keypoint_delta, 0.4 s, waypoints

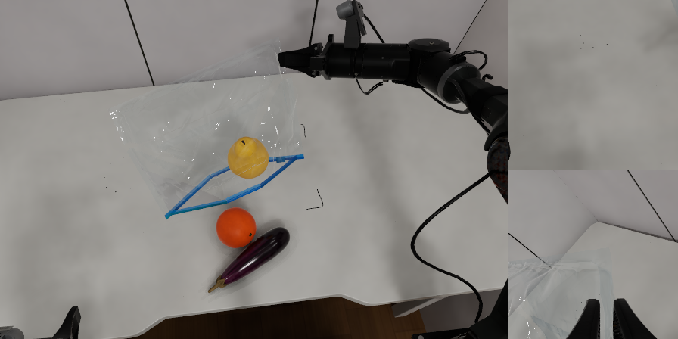R 57 485 500, -93 23 27, 35 61 71, 7. L -278 498 66, -6 57 82, 100 1 7, 100. Camera 751, 0 87 49, 100 0 0

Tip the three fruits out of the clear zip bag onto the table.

R500497500503504506498495496 L500500500
